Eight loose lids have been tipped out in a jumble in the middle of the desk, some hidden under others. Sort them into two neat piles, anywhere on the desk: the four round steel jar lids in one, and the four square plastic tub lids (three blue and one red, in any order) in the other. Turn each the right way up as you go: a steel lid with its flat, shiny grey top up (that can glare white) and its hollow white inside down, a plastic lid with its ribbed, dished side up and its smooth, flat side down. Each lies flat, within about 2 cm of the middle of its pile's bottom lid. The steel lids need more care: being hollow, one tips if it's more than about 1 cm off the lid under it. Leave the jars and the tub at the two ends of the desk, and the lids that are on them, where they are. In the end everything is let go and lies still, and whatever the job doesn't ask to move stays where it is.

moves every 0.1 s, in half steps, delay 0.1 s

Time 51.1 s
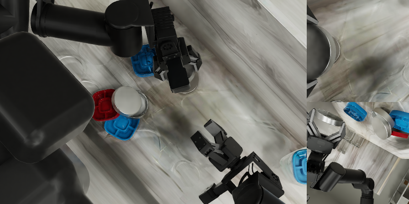C580 R526752281432500574463413466107e539695182 L522781317520596479404515476085e425723336

L510512498513502512490
L506514503513500512490e538484503
L508512500512500511490e537482505
L509510505513502510490
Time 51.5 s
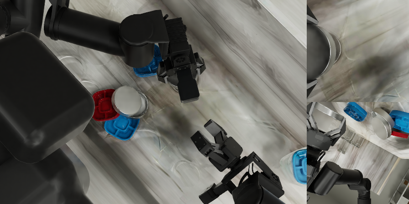C580 R526752281432500574463413466107e539695182 L523784316512598487403509477085e432721335

L507508504510502507490
L504508501513500512490
L501510501519500518490
L506504497514502514490e544478497
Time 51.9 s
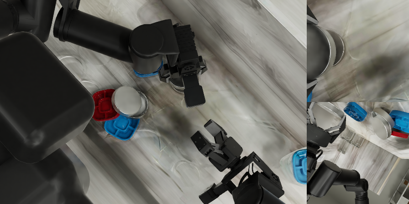C580 R526752281432500574463413466107e539695182 L523786317504600495403503478085e437719334

L504500501506500506490e523482508
L504496510
L503498506
hold
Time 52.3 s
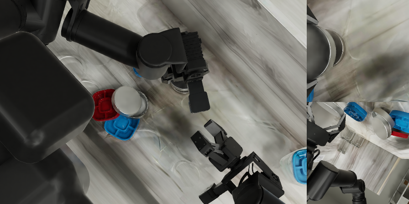C580 R526752281432500574463413466107e539695182 L523786317500600499402500478085e442717334

hold
hold
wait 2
L503530500503502500490
L507560501507502501490
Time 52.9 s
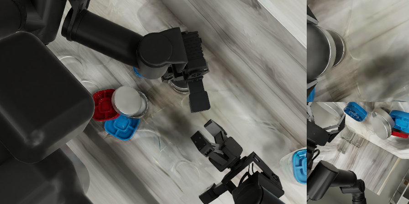C580 R526752281432500574463413466107e539695182 L524787317501600500402501478085e443717333

L499544499
L496530496
L499534499
L497530497
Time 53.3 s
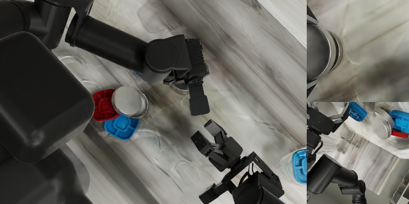C580 R526752281432500574463413466107e539695182 L525797318500600503402501479085e445717330

L497520497
L497510497500500500522e506494506
L497504497500500500522e503494508
L500498503500502500517
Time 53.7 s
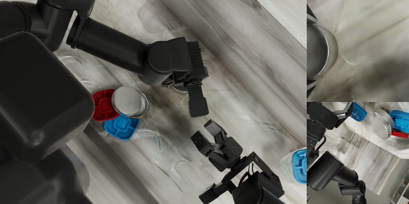C580 R526752281432500574463413466107e539695182 L524799317499600502402500479094e445717329

L502498504500500500506
hold
hold
hold
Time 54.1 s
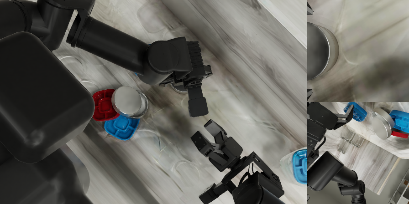C580 R526752281432500574463413466107e539695182 L524799317500600503402500479107e446717330

L500484500
L501466499
L496460496496508504500
L489462495493516507500
L471460489490524513500
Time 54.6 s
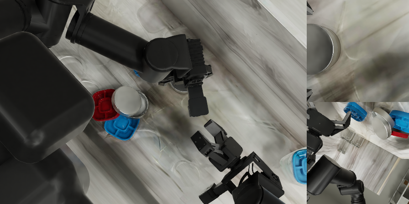C580 R526752281432500574463413466107e539695182 L523793316497600501402497483107e445716333

L456456480488530516500
L446462479488532516500e488476547
L441470477488530516500e488476544
L467482494496518510500
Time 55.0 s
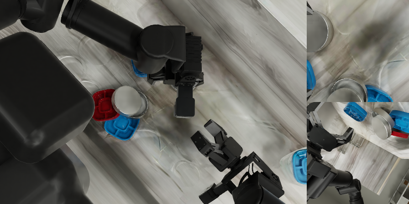C580 R526752281432500574463413466107e539695182 L513785311484598492401485505107e443712340

L464488488495518509500
L443486476489528514500
L461492485493518510500e499480524
L463494487493518510500e505476524
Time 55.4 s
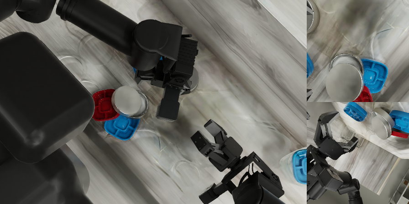C580 R526752281432500574463413466107e539695182 L504782307475596490405477521107e441710344

L453490486492526512500
L462494488495518509500
L467500488495514509500
L466504487493516510500e509480514
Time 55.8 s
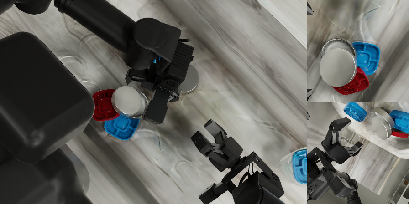C580 R526752281432500574463413466107e539695182 L496781304466593489411472536107e441707348

L469506489495514509500e513476515
L479502499499512504500
L483500498499508504500
L486502495499506504500
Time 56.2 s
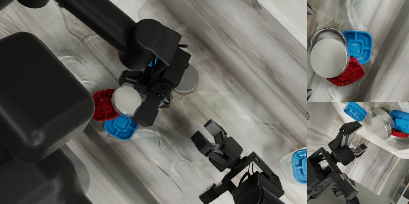C580 R526752281432500574463413466107e539695182 L491782302461591489415469544107e442705349

L490504496496508504500e514482505
L489506497494510506500e520480505
L493506504497512506500
L492508500497512506500
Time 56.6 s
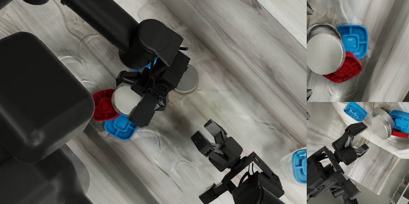C580 R526752281432500574463413466107e539695182 L488783301456589488420468551107e444703350

L491508497497510506500
L494504497499506504500
Le509490503
Le507490504
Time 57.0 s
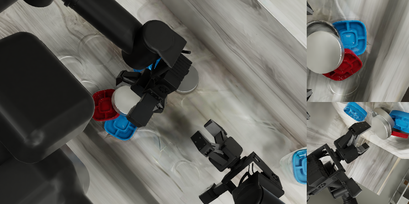C580 R526752281432500574463413466107e539695182 L487784301453588489424466555107e446703349

hold
hold
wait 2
L489522497494496500500
L477546498489494500500
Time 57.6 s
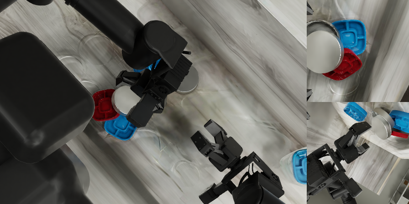C580 R526752281432500574463413466107e539695182 L487784301454588489423467555107e446702349

L470548499493496502500
L473538496
L483524492
L487518496
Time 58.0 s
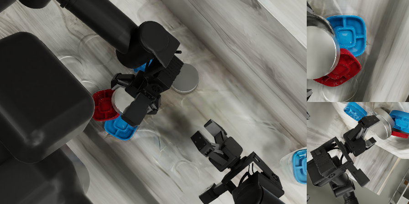C580 R526752281432500574463413466107e539695182 L483793300454587484422469554107e443705348

L493510499499500501468
L496504499499500501468
L499502499500500500476
L499500499500500500490
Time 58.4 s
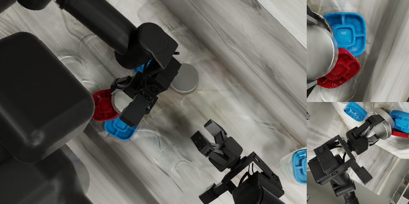C580 R526752281432500574463413466107e539695182 L482794300454587484422469554086e443705348

L499500499500500500490
L499500499500500500490
L509470503
L520440505
L521456509
L513484507
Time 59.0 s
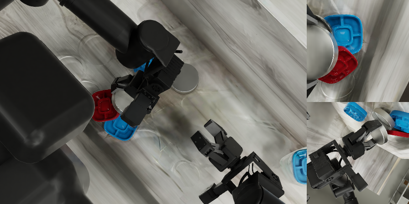C580 R526752281432500574463413466107e539695182 L484788300453587484422469555086e443704349

L502498504
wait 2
L520484511503500491490
L539472517505500486490
L559470525507500481490
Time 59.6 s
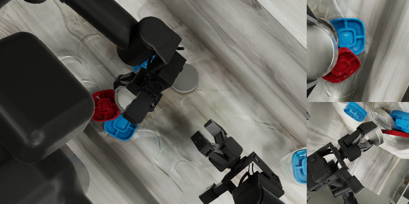C580 R526752281432500574463413466107e539695182 L486785301456589485421471554086e444702351

L567476528507502479490
L570480531507502479490
L543486519504500487490
L544490520504500487490
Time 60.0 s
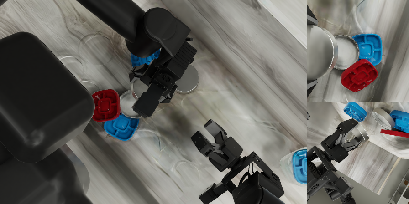C580 R526752281432500574463413466107e539695182 L498781307468594489419479554086e446698352

L560492524505500483490
L571488529508500480490
L544490517504500487490
L539496517503500489490
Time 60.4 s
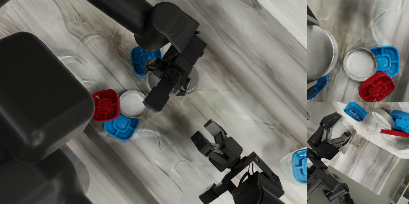C580 R526752281432500574463413466107e539695182 L509779311479598493417486553086e449696351

L546502521504502487490
L547500520505500489490
L539498515504500490490
L531498511504500490490
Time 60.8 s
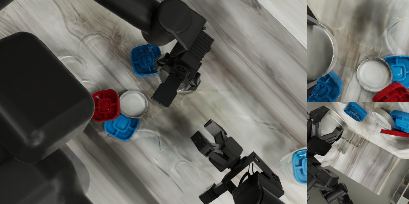C580 R526752281432500574463413466107e539695182 L517780315487599496416491554086e452694350

L524498509503500491490
L517502505501500493490
L513506507503500491490
L511508505503502491490e493512496
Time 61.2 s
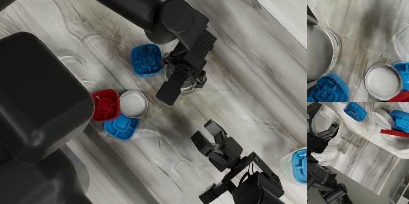C580 R526752281432500574463413466107e539695182 L522780316494600498416496553086e452694350

L509510505503502494490e493514496
L507510501501500493490
L509510503501500493490
L504506501
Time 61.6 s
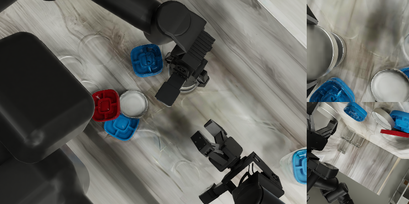C580 R526752281432500574463413466107e539695182 L524782317499600500416499554086e452696349

L501504501
hold
hold
hold
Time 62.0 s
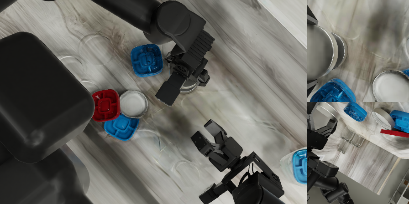C580 R526752281432500574463413466107e539695182 L524782318499600500416500554086e452697349

L500530497503500497490
L500558497506500494490
L496560496
L497546497
L500528500
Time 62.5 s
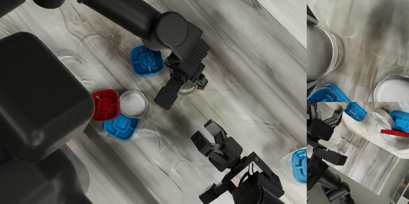C580 R526752281432500574463413466107e539695182 L525792318502600502416501554086e452699346

L497518500
L499508499500500500522
L499506499500500500522
L499502499500500500517
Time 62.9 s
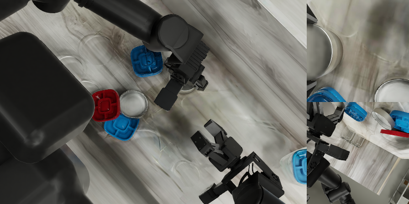C580 R526752281432500574463413466107e539695182 L524794318502600502416501554095e453700344

L500500500500498500505
hold
hold
hold
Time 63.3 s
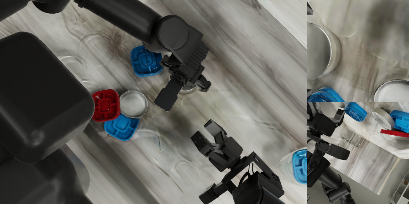C580 R526752281432500574463413466107e539695182 L524795318502600502416501554107e452700345

L500484500
L500466500
L489458497501508496500
L477458495504518493500e464498535
L454470490505522491500e451504539
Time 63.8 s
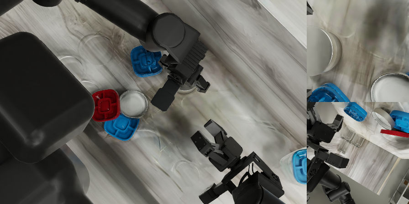C580 R526752281432500574463413466107e539695182 L522787317504600504420501560107e448699349

L440480479501522490500
L440488482501520493500
L440490485503520491500
L434492482504524490500
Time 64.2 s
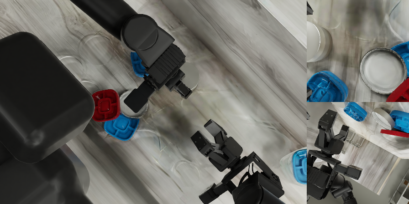C580 R526752281432500574463413466107e539695182 L511784313513599505430505571107e439699356

L439496483503520494500
L439498480503520494500
L434498479503524491500
L436500480503520494500
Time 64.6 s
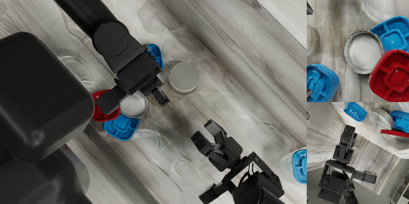C580 R526752281432500574463413466106e539695182 L500783309519598505441507581107e431698361

L437502482503520494500
L434502479503524491500
L437504482503520494500e451508508
L436504480503520494500e451508506
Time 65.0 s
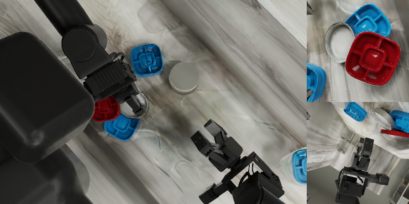C580 R526752281432500574463413466106e539695182 L488783306525597505456507589107e422698364

L431506476503522491500
L436508478503520494500
L444510480501518496500
L454510484501516496500
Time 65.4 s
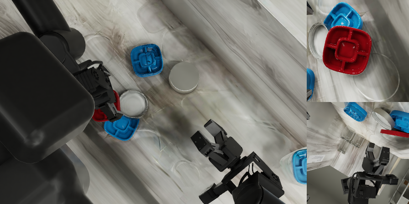C580 R526752281432500574463413466106e539695182 L476784302532595503470507595107e414699365

L457510487501512499500
L467508488500510497500
L473506491500508497500
L476506494501506499500
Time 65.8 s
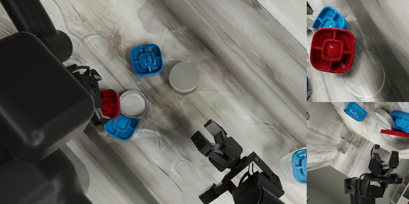C580 R526752281432500574463413466106e539695182 L469785299535594501479507598107e409699365

L484508493501508499500
L489510495500510497500
L490510496501510496500
L490512499503510497500
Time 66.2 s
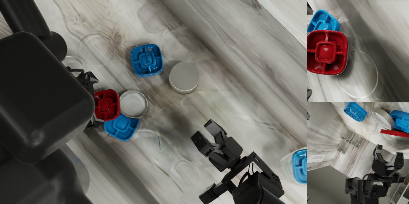C580 R526752281432500574463413466106e539695182 L466787298538593499486507599107e408699365

L491512497503510497500
L493508499501506499500
L494504500
hold
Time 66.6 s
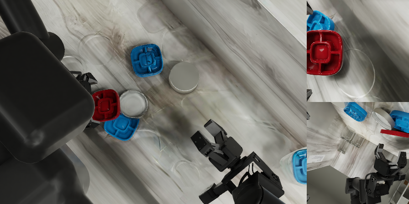C580 R526752281432500574463413466106e539695182 L465788297539592498491506599107e408699365

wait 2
L513524501506500497500
L524546504511498497500
L520546497
L515536495
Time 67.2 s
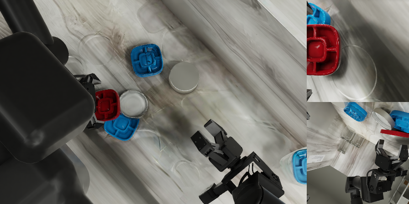C580 R526752281432500574463413466106e539695182 L467794298540592503491501600107e410702363

L513526498
L511518500
L507508498499500499468
L504502498499500499468
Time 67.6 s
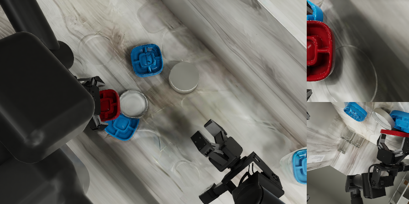C580 R526752281432500574463413466106e539695182 L469799298540592503491501600104e412705361

L500500500500500500476
L500500500500500500486
L501500501500500500486
L501500501500500500486
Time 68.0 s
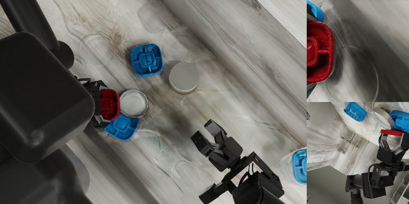C580 R526752281432500574463413466106e539695182 L470799298540591503491501600089e412704362

L493470499
L483438498
L492454500
L500484503
hold
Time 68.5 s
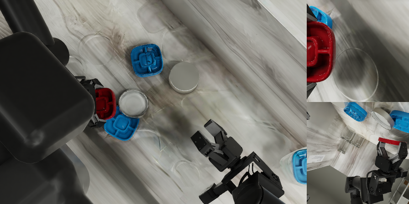C580 R526752281432500574463413466106e539695182 L467792297540592502491501600089e410702363

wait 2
L512486514500498506490
L522474526499496510490
L545466543499496510490
L552470552499496513490
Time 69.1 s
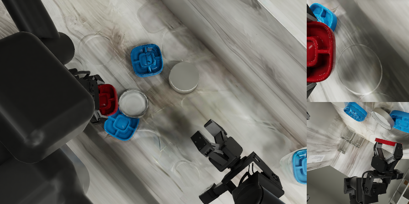C580 R526752281432500574463413466106e539695182 L469788301532595501489502599089e413698365

L554476551500498508490
L555478550502498507490
L552482552500496511490
L552482550502496510490
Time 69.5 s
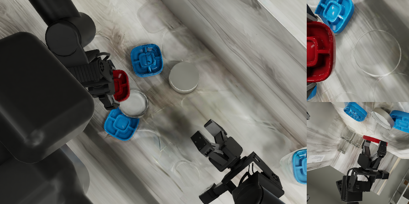C580 R526752281432500574463413466106e539695182 L477785310524597501487502599089e419692368

L552484552502496510490
L552486552499498513490e538482498
L552486552502498510490e535486495
L548492543500496508490
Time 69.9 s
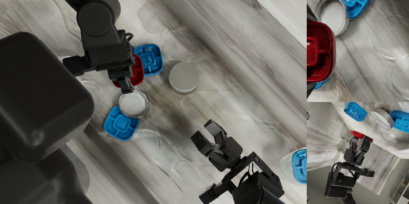C580 R526752281432500574463413466106e539695182 L486782320514599501485501599089e427687368

L539498534499496507490
L535500533500496506490
L525500526500498506490
L522498521500500506490
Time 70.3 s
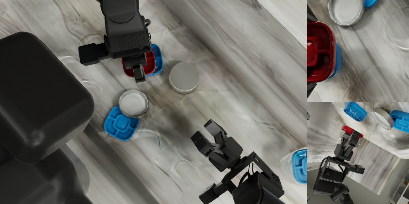C580 R526752281432500574463413466106e539695182 L493782327508600501482501598089e433685367

L517498514
L514504511500498503490
L509508508500498506490
L507508507500498506490
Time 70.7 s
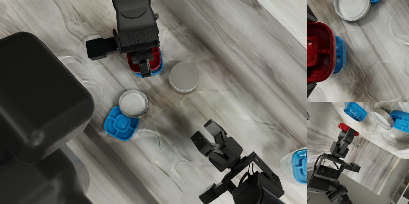C580 R526752281432500574463413466106e539695182 L496783330504600501481500598089e437684365

L509508505500498506490
L507508507500498506490
L507506507499500504490
L504504504
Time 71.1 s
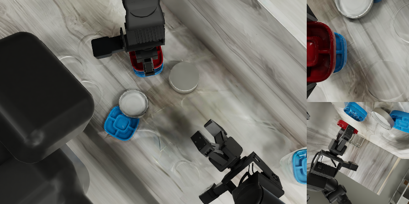C580 R526752281432500574463413466106e539695182 L497784331501600500480500598089e440684364

hold
hold
hold
L497530497
L494558497
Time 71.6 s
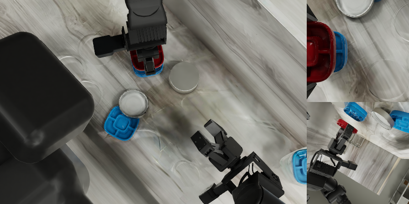C580 R526752281432500574463413466106e539695182 L498785332501600500480500598089e441685363

L491560495
L494548494
L498530496
L496520496
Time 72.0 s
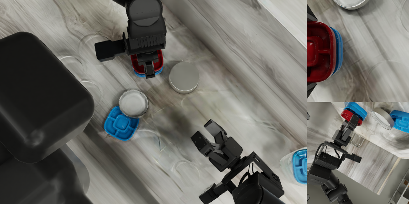C580 R526752281432500574463413466106e539695182 L497795331501600500481500598089e443689360

L499510499500500500518
L499504499500500500518
L499502499500500500515
L499502499500500500505
